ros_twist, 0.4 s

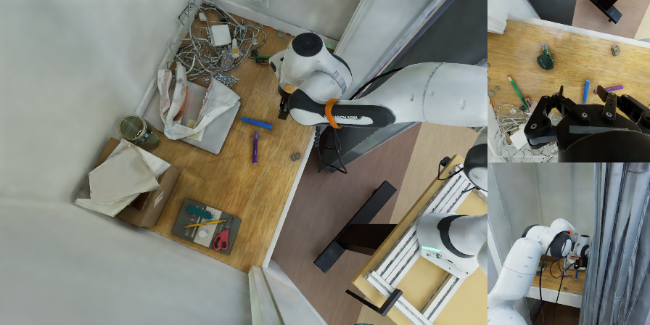R 669 36 113, 1 4 -100, -49 87 3, 80. Camera 498 421 1102, 13 -14 -98, -73 -68 0

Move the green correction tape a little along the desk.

twist: {linear: {x: 0.001, y: -0.115, z: -0.030}, angular: {x: -0.04, y: 0.02, z: 0.05}}
gripper: {position: 0.080}
